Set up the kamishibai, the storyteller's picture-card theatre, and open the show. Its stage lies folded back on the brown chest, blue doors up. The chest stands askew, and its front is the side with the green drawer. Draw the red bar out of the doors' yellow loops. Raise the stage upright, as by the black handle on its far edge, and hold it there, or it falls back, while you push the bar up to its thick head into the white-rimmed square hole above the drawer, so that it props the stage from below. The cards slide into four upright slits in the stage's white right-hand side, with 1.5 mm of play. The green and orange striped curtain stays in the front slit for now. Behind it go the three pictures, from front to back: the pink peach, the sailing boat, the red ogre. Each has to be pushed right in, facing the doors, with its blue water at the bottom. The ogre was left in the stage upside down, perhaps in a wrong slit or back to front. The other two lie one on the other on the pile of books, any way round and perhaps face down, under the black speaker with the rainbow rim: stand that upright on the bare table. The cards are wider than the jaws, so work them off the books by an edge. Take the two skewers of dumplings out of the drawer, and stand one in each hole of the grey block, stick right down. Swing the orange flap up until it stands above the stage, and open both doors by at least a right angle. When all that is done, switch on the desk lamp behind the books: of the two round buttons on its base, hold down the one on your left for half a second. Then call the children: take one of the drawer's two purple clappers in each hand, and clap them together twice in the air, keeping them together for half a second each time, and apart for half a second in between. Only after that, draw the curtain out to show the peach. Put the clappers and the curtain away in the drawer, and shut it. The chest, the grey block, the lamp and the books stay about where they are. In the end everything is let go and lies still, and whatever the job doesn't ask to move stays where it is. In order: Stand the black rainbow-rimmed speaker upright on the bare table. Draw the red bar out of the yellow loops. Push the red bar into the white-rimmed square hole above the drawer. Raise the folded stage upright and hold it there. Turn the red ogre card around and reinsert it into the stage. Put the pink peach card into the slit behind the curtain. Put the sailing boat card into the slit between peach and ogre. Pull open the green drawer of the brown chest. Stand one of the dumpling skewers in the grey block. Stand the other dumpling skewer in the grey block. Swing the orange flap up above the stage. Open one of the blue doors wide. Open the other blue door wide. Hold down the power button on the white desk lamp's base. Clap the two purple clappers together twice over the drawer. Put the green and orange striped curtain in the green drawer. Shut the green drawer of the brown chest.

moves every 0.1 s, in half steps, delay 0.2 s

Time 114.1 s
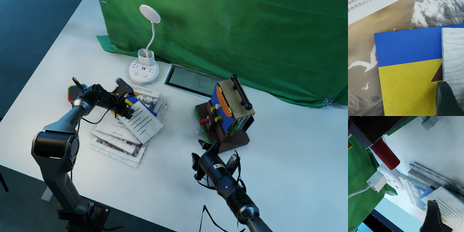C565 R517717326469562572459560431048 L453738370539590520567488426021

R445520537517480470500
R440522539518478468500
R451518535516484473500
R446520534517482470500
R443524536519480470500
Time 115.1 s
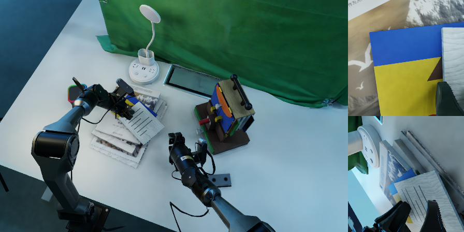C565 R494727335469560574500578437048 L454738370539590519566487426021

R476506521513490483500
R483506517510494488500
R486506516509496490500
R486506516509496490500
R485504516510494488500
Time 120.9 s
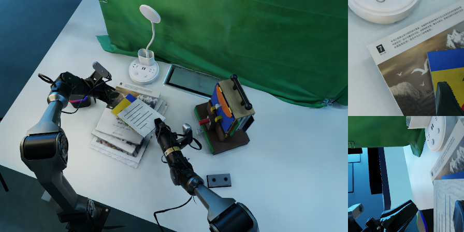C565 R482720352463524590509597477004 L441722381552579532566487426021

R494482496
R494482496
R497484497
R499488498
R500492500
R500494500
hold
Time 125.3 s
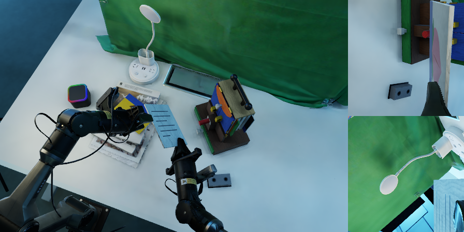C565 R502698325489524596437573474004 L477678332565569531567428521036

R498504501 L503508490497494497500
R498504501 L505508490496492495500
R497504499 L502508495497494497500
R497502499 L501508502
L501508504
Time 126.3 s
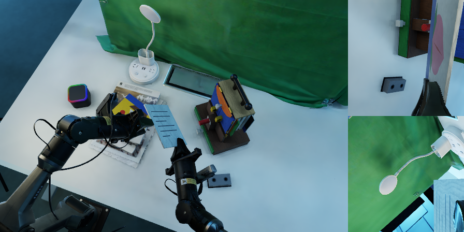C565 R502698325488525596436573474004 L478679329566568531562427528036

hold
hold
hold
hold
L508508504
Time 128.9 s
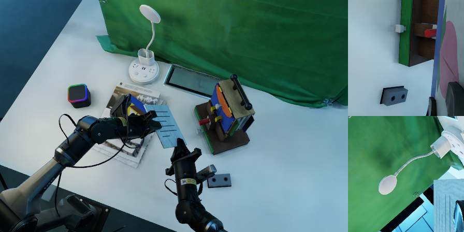C565 R502698325488525596437573473004 L486687332565568532563427526004

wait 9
R501498496500500500534
R501498491500500500534
R504492471500500500523 L499502504500496500497
R508488459 L498502507
R512488464 L498504507498494501497
R516490479496508501500 L499510515499490503497
R517492489494508500500 L500512523501488504497
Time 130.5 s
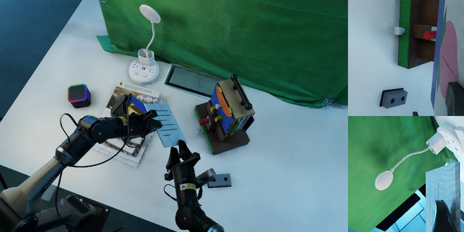C565 R500697320486525596438573472036 L486687333565568533563427525004

R515494495492508501500 L501512525501486504497
R512490498494506502500 L501510521501488504497
R506490498494504502500 L502508516501490502497
R501492504494502502500 L501506515503492501497
R499492509492502503500 L503504514503492501497
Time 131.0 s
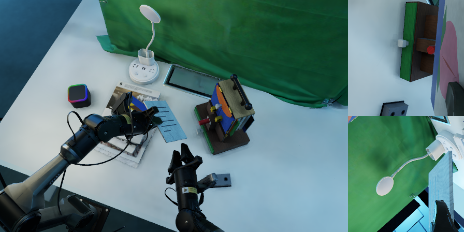C565 R503697318489529595438573471036 L486690338561570538563428530004

R498492513492502503500 L503504514503492501497
R498494513492502503500 L502506512501494502497
R502498510494502502500 L502502506
R503502508
R504504505 L502496499
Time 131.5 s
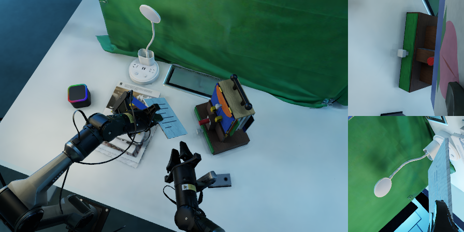C565 R501695319489532594437571469036 L486692341558570542563429532004

R504502505 L502494499
R504502505 L501494497
R504502505 L502494499
R503502503 L500496500
L500496500
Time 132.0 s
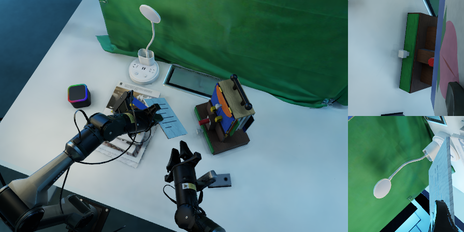C565 R502695320489533594437571468036 L486692341558570542563429532004

hold
hold
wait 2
R498504511
R497506522
R498510535
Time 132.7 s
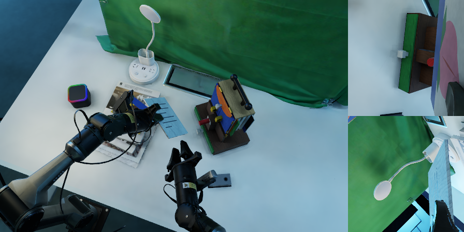C565 R502696320490533594437570468036 L486692341558570542562429532004

R495508538
R494506536
R494504530
R494502524
R495500521
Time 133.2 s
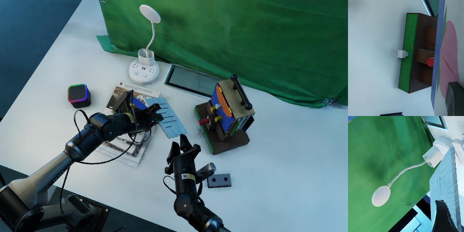C565 R502699327491534593437570468036 L486692341558570542562429532004

R496500518
R496500518
R495500517
R496498512
R496498508
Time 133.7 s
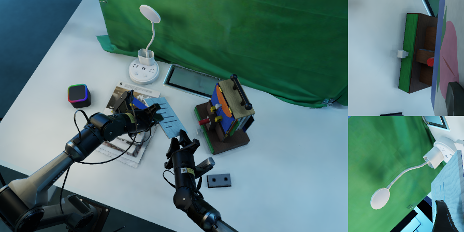C565 R501700331490534593437570468036 L486692341558570542562429532004

R498496505
R499496503
R499496503
R498496501503498501464
R498496501503498501464
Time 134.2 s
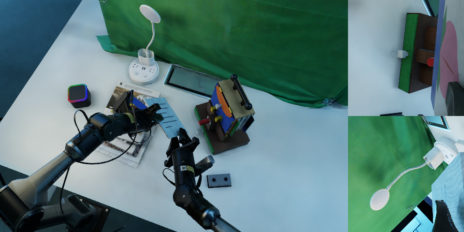C565 R501700332490535593437570467036 L486692341558570542562429532004

R498496501503498501479
hold
hold
hold
hold
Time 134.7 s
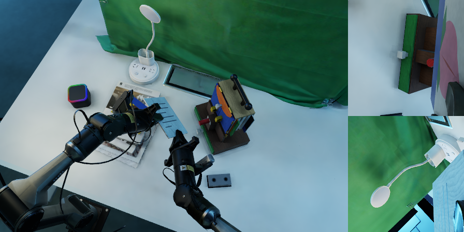C565 R501700333489533594437571468004 L486692341558570543562429532004

hold
hold
hold
hold
hold
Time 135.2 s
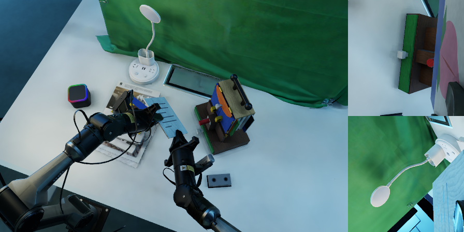C565 R501700333489533594437571468004 L486692341558570543562429532004

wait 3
L497498497500500500533
L494494494500500500533
R509498495 L480480486500500500523
R516496492499500498498 L467470480499500503505
R541496479495500504498 L457474488503500508500
R561496468491500510498 L454484502506500511500
R561496468491502510498 L462494512507500512500
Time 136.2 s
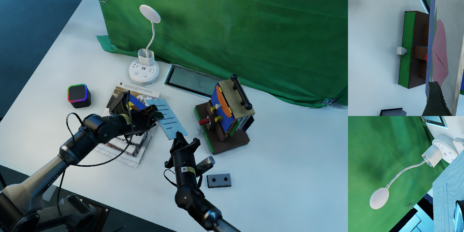C565 R502701331488535593435568466004 L484688339558569542563428530035

R562496465491500510498 L463508526509502518485
R564500460491500510498 L462520537512502521485
R570504453490500512498 L459530545513504525492
R550502467493500509498 L469528537509502520500
R549502465493500509498 L467534539507502521500
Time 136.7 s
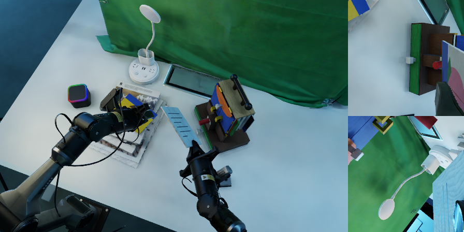C565 R515700323485541590429559462004 L477687341554571545569432524022

R554502461493500509498 L464538543508502523500
R568504452491500512498 L458544549509504526500
R549502465495500508498 L465536538508504523500
R548504462495500508498 L462538537508504523500
R553506458495500508498 L459540538509504524500
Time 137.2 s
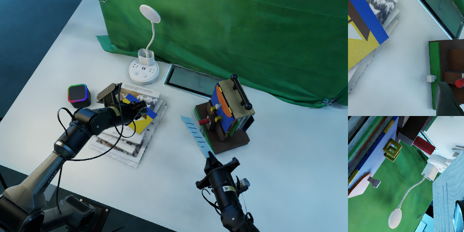C565 R527701314482545587423549459004 L471691348546575549579441517021

R562510448493502511498 L454546542508506527500
R543508461496500506498 L462538535506504521500
R543510459496502508498 L459538534504504522500
R547514453495502508498 L453542536505506526500
R556518444494504513498 L446546539506508530500
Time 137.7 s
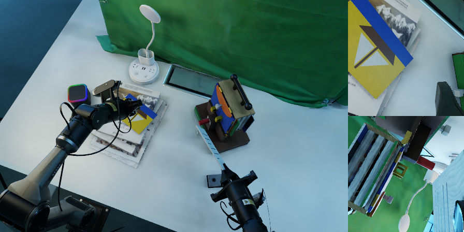C565 R538703305480547586418539459004 L464697354537577551587452509021

R536514459495500508498 L460538529504504522500
R534516460493502511498 L451542530504506524500
R542518457491506516498 L440548534504510528500
R540516462492508513498 L444546533503510526500
R535514479490504519498 L437548531503510531500
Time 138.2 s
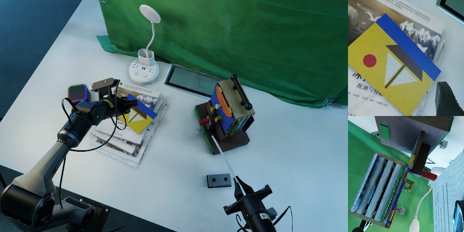C565 R547706296479549585413530461004 L458702359530580553593464503021

R540508494489506523498 L431552531501512533500
R534504500491504522498 L439546526500510530500
R533496516494502524498 L440546522499510526500
R537490527497502522498 L445542518498510524500
R539488531499504520498 L449540516497510522500
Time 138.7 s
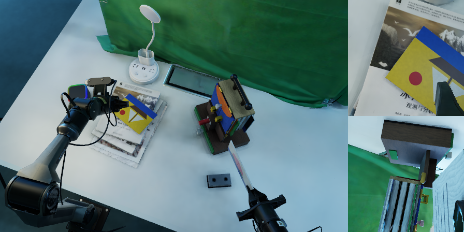C565 R557709291477552582407512466004 L445710365518583553598484492021

R531488527500502517498 L456534514498506518500
R523490528500502513498 L465530510498504513500
R517492530502500510498 L471526508498502511500
R515492529503500508498 L474524505497502510500
R514492527503500508498 L476522504496500508500
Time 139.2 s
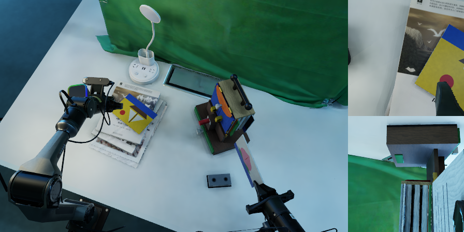C565 R563709295473552581405498469004 L438715367512585552599495485021

R513490525505500507498 L478520504496500508500
R509492520 L482518504
R506492521 L486516503
R502492523 L488514502
R503492520 L490512502
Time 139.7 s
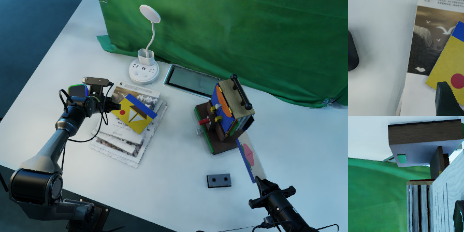C565 R564709298471551581405492471004 L436716368510586551598499483021

R506494517 L490512502
R509494514 L490512502
R509496512 L492510503
R509494512 L494508502
R509496512 L497504499
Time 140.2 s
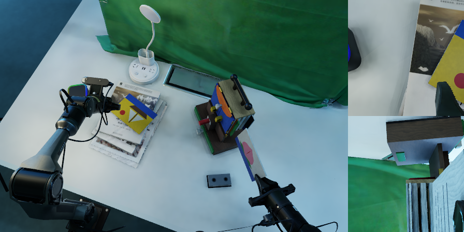C565 R564709299470550581405491470004 L435717368509586550598500483021

R506496511
R504498505
hold
hold
hold
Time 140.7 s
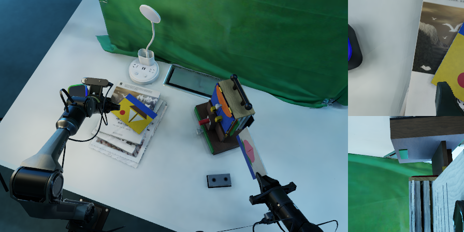C565 R565708300470550581405493470004 L435718368508586550599500484021

R500500506
R502502512500498500498
R502502516499496498498
R501500515
R498500513
R496500512
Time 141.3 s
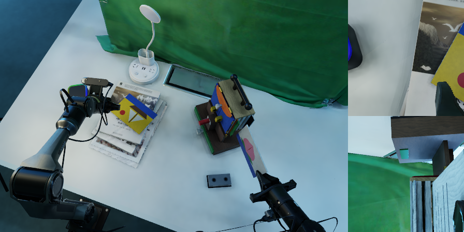C565 R565709302470550581405493469004 L435718368508586550599500484021

R495500510
R497500510
R498500507
R499500504
hold
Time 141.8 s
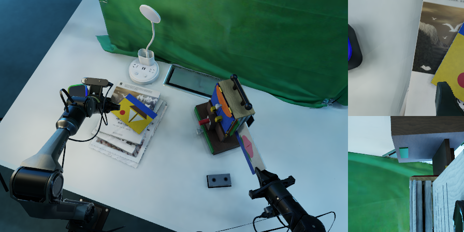C565 R565709305469550581405494468004 L435718368508586550599500484021

R499500503
hold
hold
R499500503
hold
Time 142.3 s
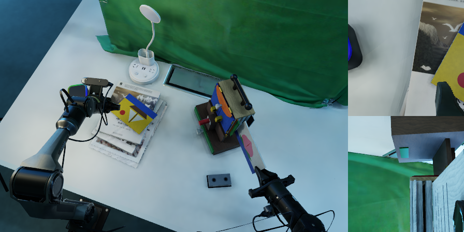C565 R565709305469550581405494468004 L435718368508586550599500484021

R497500503
R499500503
R499500504
R499500504
R499500504
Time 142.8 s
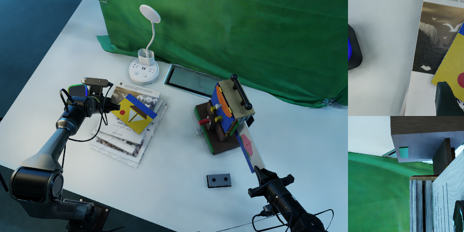C565 R564709306469550581405494468004 L435718368508586550599500484021

R499500503
R501500504
R502500506
R501500504
R499500503
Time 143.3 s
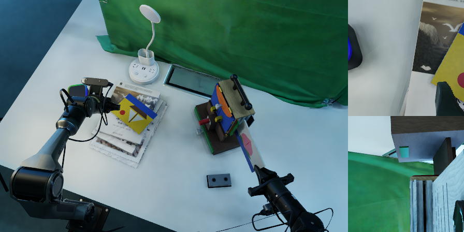C565 R564709307469550581405494468004 L435718368508586550599500484021

R496500501
R492500501
R494500500
R498500501
hold
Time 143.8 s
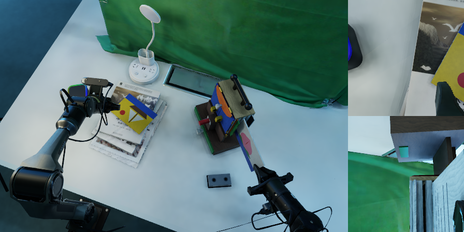C565 R564709307469551581405494468004 L435718368508586550599500484021

R501500502
R499502503
R498502505
R496504508
R497506510
R496502512
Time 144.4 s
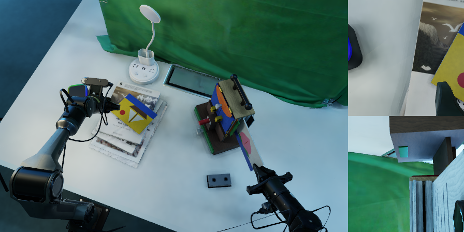C565 R563709308469551581405493468004 L435718368508586550599500484021

R495500515
R497498514497500499498
R497496514
R496494512495500498498
R496494512493500498498
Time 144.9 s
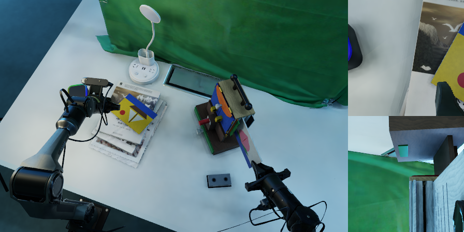C565 R563709311469551581405494468004 L435718368508586550599500484021

R496492512492500496498
R496492512493500498498
R497492514493500498498
R497494514493500498498
R498492513492500496498
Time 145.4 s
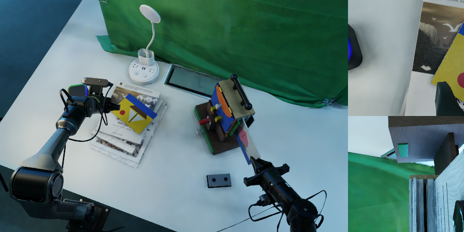C565 R562708313470554579405494468004 L435718368508586550599500484021

R499494509
R499498509
R498500511
R497500514
R495500517
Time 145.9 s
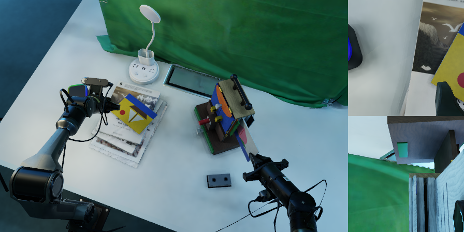C565 R561706316470557577405494468004 L435718368508586550599500484021

R495500517
R495500517
R495500517
R495500517
R497500516
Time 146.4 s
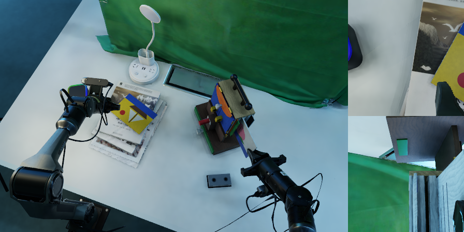C565 R560706320470557577405494468004 L435718368508586550599500484021

R497500516
R497500516
R495500515
R495500515
R495500517
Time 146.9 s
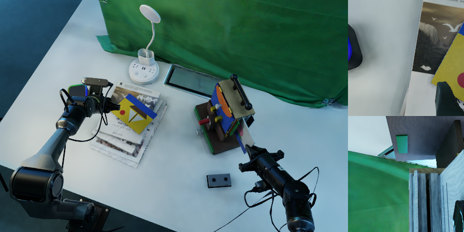C565 R558706323470557576406494468004 L435718368508586550599500484021

R495500517
R495500515
R495500515
R495500515
R495498515
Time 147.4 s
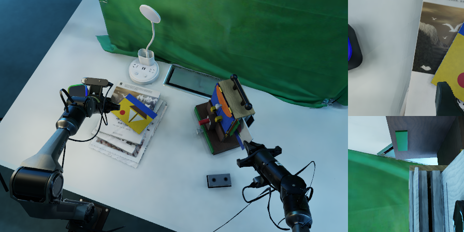C565 R557706327470557576406494468004 L435718368508586550599500484021

R495498517
R495498517
R493500517
R493498517
R493498515501500502498
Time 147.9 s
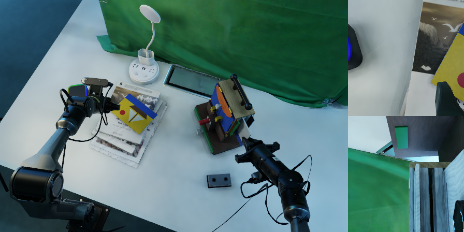C565 R556706330470558576406494468004 L435718368508586550599500484021

R493498515
R493498517
R492498520
R492498520
R492496518
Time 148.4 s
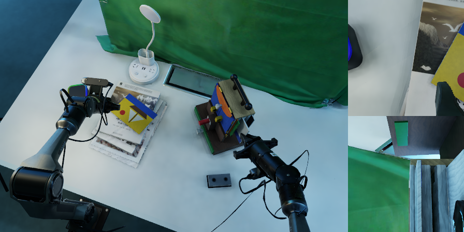C565 R555707333470557576406494467004 L435718368508586550599500484021

R500500500500500500498
R500500500
hold
hold
R499500504
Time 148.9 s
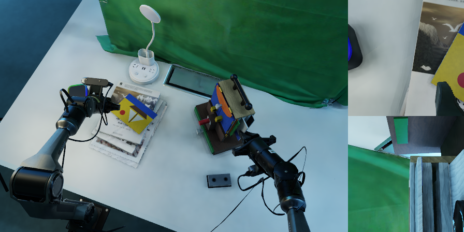C565 R555707335470557576406494467004 L435718368508586550599500484021

R497498510
R495498515
R492496518501502502498
R500500500500500500498
R500500500
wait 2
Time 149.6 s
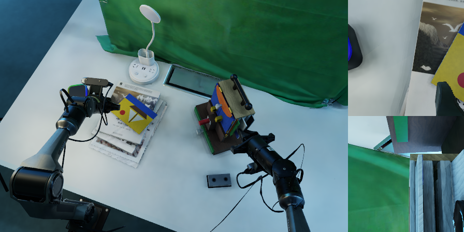C565 R554707337470557576406494467004 L435718368508586550599500484021

R499498503
R496496506500502500498
R495496510
R494496513
R495496515
R495498515
R494498513
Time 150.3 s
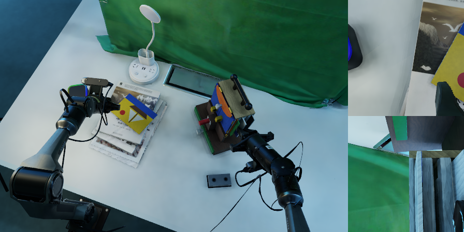C565 R553706338470557577405493468004 L435718368508586550599500484021

R496498512
R496498508
R498498505
R499498503
R500500500
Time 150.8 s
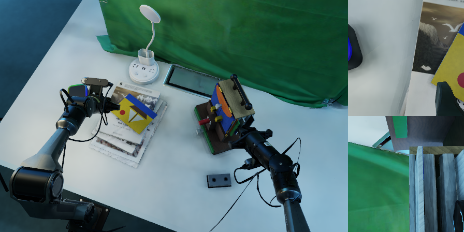C565 R553706341470557576405494468004 L435718368508586550599500484021

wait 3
R500500500500500500514 L505506513496508499500
R500500500500500500509 L511514524492516501500
R500500500500500500505 L521526541485528501500
R499500498 L533536550480536499500
R508500480 L538540552480542497500
R512502464 L542542551481546494500
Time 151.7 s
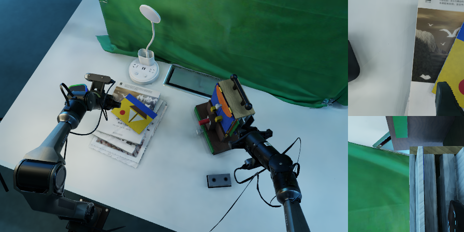C565 R553706341470557576405494468013 L436720373512588546597501474021

R511506441499498496500 L543542548483548489500
R508510429500496494500 L545542548486548486500
R487520422500488483500 L538542535491540486500
R468528424500480477500 L534542524493534488500
R468526439500482477500 L524534515496524489500
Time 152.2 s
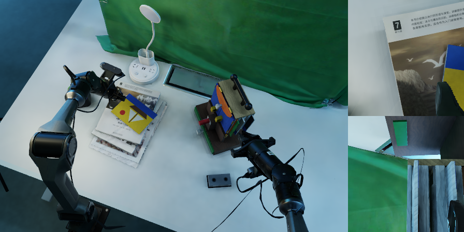C565 R554707332472558576405496468013 L443728383528591531584493446021

R466530440501480472500 L514536503497514492500
R468536435503478467500 L507540495498506494500
R475532443502480470500 L502536493
R479538461500478466500 L502534495
R481542477500478464500 L504528499
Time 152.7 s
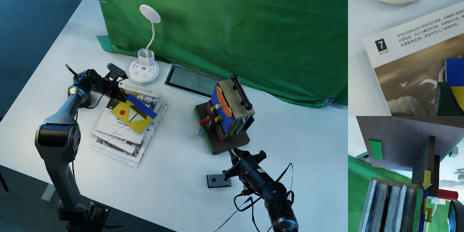C565 R546713319470562572412511455013 L446735385535590525576488436021

R479546488501474457536 L504520499
R478550497500472453536 L506516498
R475550502502470453522 L508514493
R473544508505470456500 L512512487
R469534513510470458500 L518510479
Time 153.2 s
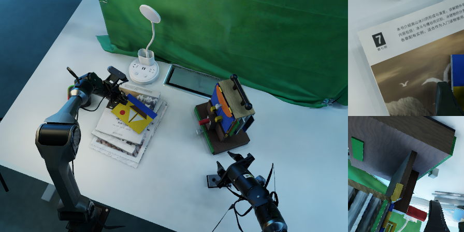C565 R540720316475569568426532441046 L446738385535590525576488436021

R464526517513468459500 L523504475
R457520517515466460500 L533504467
R451516518518464462500 L537504461
R444512516521462465500 L540504458
R440510515522460467500 L542504457
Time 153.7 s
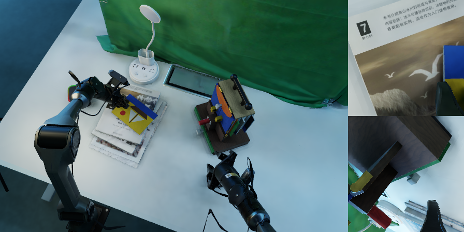C565 R531727318478571567451551430048 L448739381535590526576489436021

R433508514523460470500 L542504457496498495500
R428506511525460474500 L539506456494498496500
R419504510524460479500 L535506462495498498500
R413500512525460480500 L531506468
R436498512519472487500 L522504477
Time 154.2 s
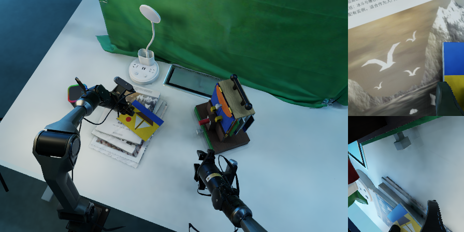C565 R517730320474567570483568428048 L453739373535590526576489436021

R440496522517476488500 L514504484
R435496532516478486500 L511504490
R426494542519476482500 L510504492
R447496530515482488500 L510504492
R446498528515484488500 L506504494
